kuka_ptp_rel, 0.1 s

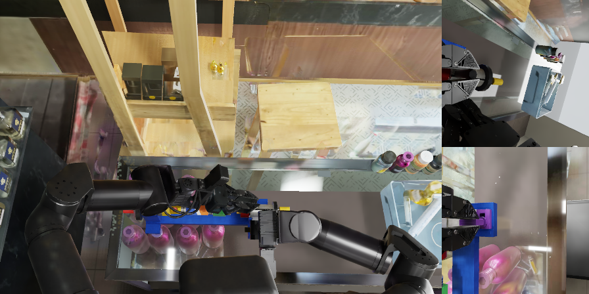R joints -42 -50 73 -121 56 -22 80, 302 -127 73, 19 0 -98, -1 100 0, 10. L joints 98 147 56 -97 78 -5 -13, 371 -106 141, 1 -86 -50, -96 -15 22, 15. Camera 52 12 1342, 39 -1 -92, 2 -100 2

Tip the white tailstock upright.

R: PTP_REL {A1 -0.08, A2 -0.26, A3 -0.05, A4 -0.08, A5 -0.12, A6 -0.09, A7 -0.14}
R: GRIP(0.0)
L: GRIP(0.0)
